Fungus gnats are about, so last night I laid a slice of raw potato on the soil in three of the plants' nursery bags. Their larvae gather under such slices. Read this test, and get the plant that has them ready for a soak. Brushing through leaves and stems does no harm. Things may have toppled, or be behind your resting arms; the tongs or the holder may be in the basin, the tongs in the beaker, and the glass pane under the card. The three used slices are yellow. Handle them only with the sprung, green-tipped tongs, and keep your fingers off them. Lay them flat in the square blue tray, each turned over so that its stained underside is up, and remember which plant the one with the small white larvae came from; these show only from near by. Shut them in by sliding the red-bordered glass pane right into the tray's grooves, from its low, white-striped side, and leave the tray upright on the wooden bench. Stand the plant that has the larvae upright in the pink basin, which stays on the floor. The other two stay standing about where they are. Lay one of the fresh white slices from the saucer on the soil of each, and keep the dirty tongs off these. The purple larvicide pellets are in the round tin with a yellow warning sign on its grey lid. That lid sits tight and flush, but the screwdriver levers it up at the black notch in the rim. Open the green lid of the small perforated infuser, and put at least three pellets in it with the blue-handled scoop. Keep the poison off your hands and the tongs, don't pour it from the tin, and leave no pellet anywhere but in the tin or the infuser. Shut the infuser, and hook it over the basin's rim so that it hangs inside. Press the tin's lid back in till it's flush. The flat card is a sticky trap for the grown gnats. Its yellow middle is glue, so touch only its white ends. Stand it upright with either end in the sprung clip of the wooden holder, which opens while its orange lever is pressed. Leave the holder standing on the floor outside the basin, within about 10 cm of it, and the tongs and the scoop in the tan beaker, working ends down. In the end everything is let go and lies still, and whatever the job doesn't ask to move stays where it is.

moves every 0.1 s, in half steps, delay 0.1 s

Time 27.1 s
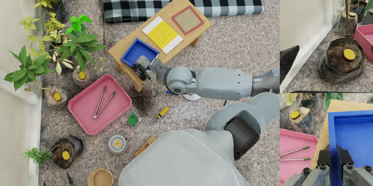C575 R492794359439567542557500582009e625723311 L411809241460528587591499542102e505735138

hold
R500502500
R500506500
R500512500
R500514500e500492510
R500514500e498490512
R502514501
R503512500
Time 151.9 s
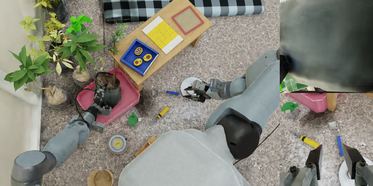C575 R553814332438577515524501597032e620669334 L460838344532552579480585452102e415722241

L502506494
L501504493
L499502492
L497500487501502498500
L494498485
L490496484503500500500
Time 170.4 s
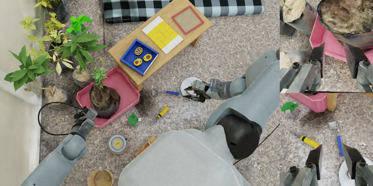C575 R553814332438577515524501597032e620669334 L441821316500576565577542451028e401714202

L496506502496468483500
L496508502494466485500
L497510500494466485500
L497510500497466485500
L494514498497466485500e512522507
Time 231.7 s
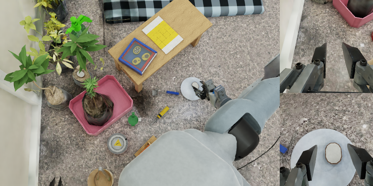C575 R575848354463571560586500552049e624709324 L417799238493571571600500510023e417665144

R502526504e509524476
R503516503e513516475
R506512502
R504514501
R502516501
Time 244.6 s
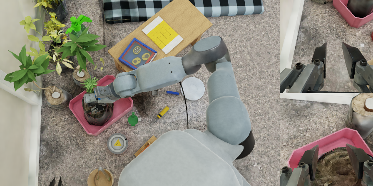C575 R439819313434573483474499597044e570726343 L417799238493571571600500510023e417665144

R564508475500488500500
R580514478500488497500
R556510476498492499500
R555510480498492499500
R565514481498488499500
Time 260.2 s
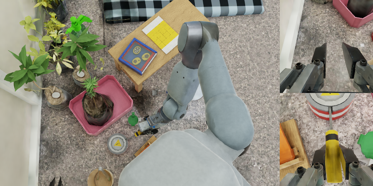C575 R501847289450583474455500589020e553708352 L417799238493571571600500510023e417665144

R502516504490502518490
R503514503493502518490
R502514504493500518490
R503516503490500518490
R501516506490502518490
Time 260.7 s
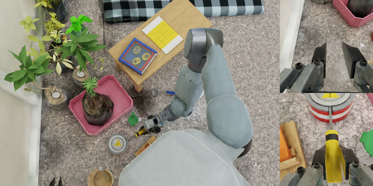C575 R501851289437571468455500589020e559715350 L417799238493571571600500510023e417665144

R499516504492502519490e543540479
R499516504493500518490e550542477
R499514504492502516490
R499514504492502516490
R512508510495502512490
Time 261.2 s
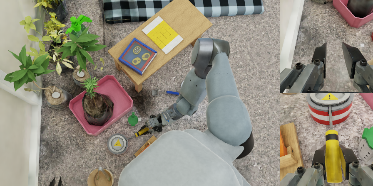C575 R501853289428559464455500589020e567723346 L417799238493571571600500510023e417665144

R521502515e557510487
R526486519503500497490e571482502
R526474522504502493490
R510456510505502491490
R505452507506502489490
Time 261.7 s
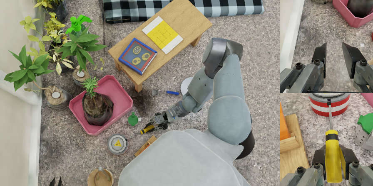C575 R508852292429561464455500589020e577722345 L417799238493571571600500510023e417665144

R500464500e535466508
R495480496e524488499
R496492499
R496494499
R496496499
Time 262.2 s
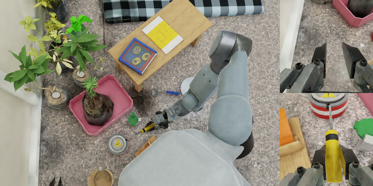C575 R508847293431564466456500590020e582716347 L417799238493571571600500510023e417665144

R496496499
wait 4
R510502510501496498490
R522504521503490497490
R537510543505484494490
R548512558506480492490
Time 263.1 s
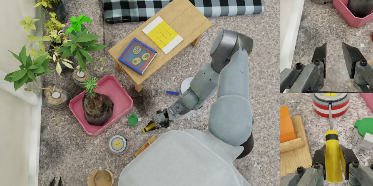C575 R512847295435565461450501586020e583714347 L417799238493571571600500510023e417665144

R541512554507484495490e526482500
R541512554507484495490e529488496
R546512554505482494490
R542512556507484495490
R535516552507486495490
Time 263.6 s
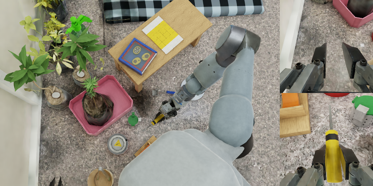C575 R522850305444569455437500578020e586711348 L417799238493571571600500510023e417665144

R532518539504488495490
R525516533503488497490e511508493
R520514527503490497490e515508491
R509508520
R507512511
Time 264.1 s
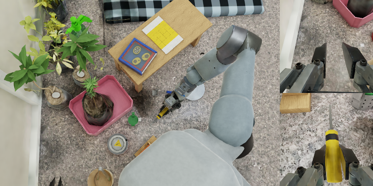C575 R529853313450572451430500571020e587711347 L417799238493571571600500510023e417665144

R505516507
R506518505501498498490
R501516506
R501514506e509516489
R500514503e513518487
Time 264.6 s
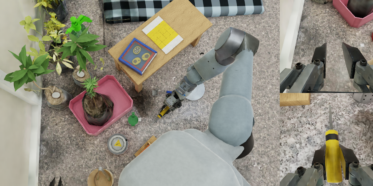C575 R530856314451572451429500571020e586713347 L417799238493571571600500510023e417665144

R501514506
R502510504
R500504503
hold
hold
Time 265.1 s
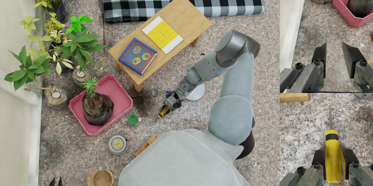C575 R530858314451572451429500571020e587716345 L417799238493571571600500510023e417665144

hold
R499502502500498500519
R497500500500498500519
R499500502500500500516
R499500502500500500505
hold
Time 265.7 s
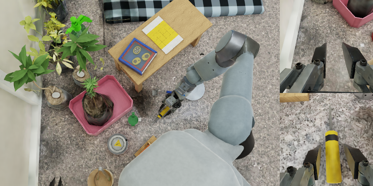C575 R530858314451572451429500570037e587715345 L417799238493571571600500510023e417665144

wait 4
R502488501
R503476503
R505456504503500503500
R503444503505498504500
R487454500510496513500e549470491
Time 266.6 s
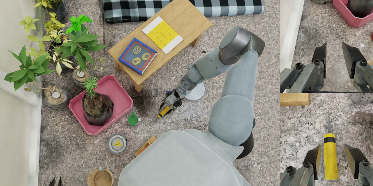C575 R530852315451573452429498570037e591711346 L417799238493571571600500510023e417665144

R473470498516494521500e540490486
R467484493521494525500
R466490490522492526500
R465494489522492526500
R468496492525492523500
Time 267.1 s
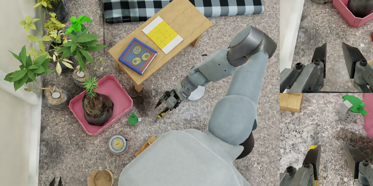C575 R522846316438569463428469562037e598709344 L417799238493571571600500510023e417665144

R466496490526492522500
R463494488527492524500
R463494488527492524500e509522486
R466496488526492522500e510522485
R465494492529494521500
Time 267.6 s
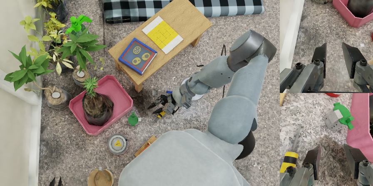C575 R513845316427563475433440544037e598713342 L417799238493571571600500510023e417665144

R464494491530496520500
R465496486529496519500
R465496486529494519500
R466496488530494517500
R471496491527496514500
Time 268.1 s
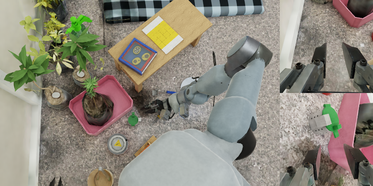C575 R504844316418556487443421524037e598718340 L417799238493571571600500510023e417665144

R481498492518498510500
R485500493515498507500
R487500497515498507500
R487498494515498507500
R488500495513498506500
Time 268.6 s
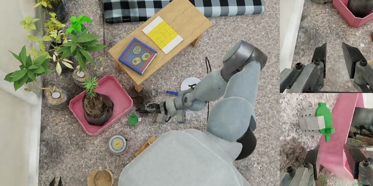C575 R498843315413550496450414507037e595723338 L417799238493571571600500510023e417665144

R491500495509498505500
R491498495509500505500
R491498498512500505500e506512489
R495500493506498502500
R500502497
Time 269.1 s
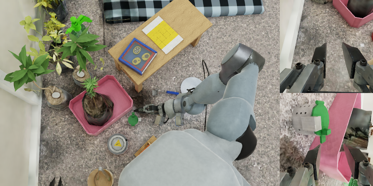C575 R496843315412547499453412500037e595725337 L417799238493571571600500510023e417665144

hold
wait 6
R493506499
R486512499500502500500
R474520497500504500500
R471524497
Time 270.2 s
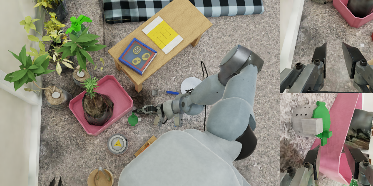C575 R494845314412547500453412500037e594727336 L417799238493571571600500510023e417665144

R473518498
R476510504
R486490501
R492472501
R495460496
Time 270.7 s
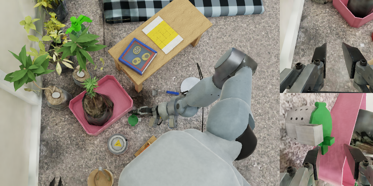C575 R489847314412548500452412500037e591730335 L417799238493571571600500510023e417665144

R498458490
R498460480
R498462475
R497466469e521490497
R498470465e519494495
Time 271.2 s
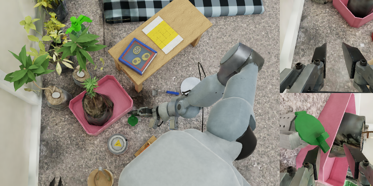C575 R489838311412547501453412500037e594725337 L417799238493571571600500510023e417665144

R498474465
R496478461
R499484457
R503488453
R503494453
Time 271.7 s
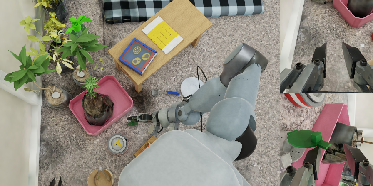C575 R489833302412547501453412500037e597725336 L417799238493571571600500510023e417665144

R500498456
R498500467e508516484
R505496478e517508486
R510490490
R518486507
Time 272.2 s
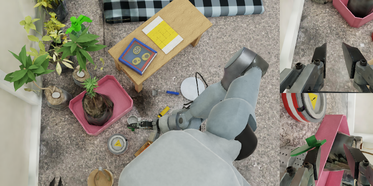C575 R489832295412547500453412500037e598726334 L417799238493571571600500510023e417665144

R519482518
R511486515
R502492504
R497494497
R497496497
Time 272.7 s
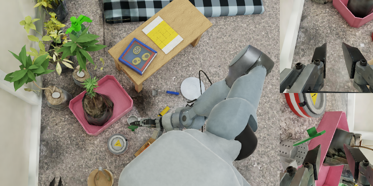C575 R492830297412547501453412500037e601723334 L417799238493571571600500510023e417665144

R498496499
hold
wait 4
R515498507496504499500 L509500505497504500540
R530494511493508496500 L515500510496508502540
R552492519487510494500 L526498522493514505540
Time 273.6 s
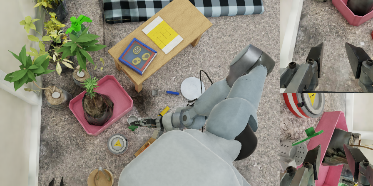C575 R493829298412548501453412502037e603722334 L418800238494572569600501508043e417665144

R563488521484510494500 L534500528492518506540
R565490528485512493500 L534496531493518505531
R563488524485512493500 L533500529493516505518
R565486522484512494500 L536502529493518505505
R569486526482514493500e545450486 L539504532493520505500
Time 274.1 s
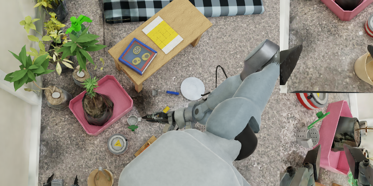C575 R508826304415552503449416518037e612711334 L426801243500577564600506493094e416668144

R543494514489508494500e530470489 L523500522496512502500
R541492516491508495500 L523502522497512500500
R552488519485512496500 L529510521495518503500
R574490530484514492500 L537510530493520505500
R544494516491508495500 L523504522496512502500
